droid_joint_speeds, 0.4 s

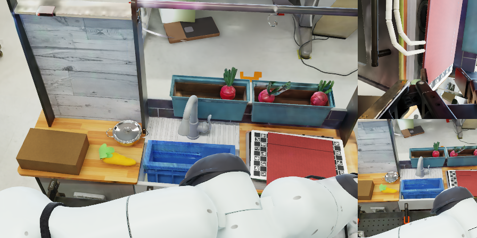R joints -73 75 13 -66 69 134 -41, 469 -621 91, 83 7 -55, 54 7 84, 39. Camera -185 -266 1120, 64 9 -76, 13 -99 0

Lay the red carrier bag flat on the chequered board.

[-0.15, -0.35, -0.02, -0.38, -0.03, -0.08, -0.04, 0.53]
